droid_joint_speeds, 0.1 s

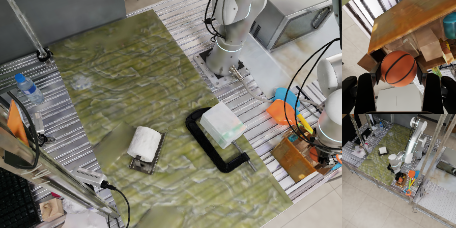R joints 89 -18 1 111 28 45 -85, 584 -13 154, 17 33 -93, -90 44 0, 60. Camera 536 -654 1003, -37 26 -89, 49 87 5

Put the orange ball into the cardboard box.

[0.00, -0.02, 0.00, 0.01, 0.01, 0.03, -0.02, 0.78]
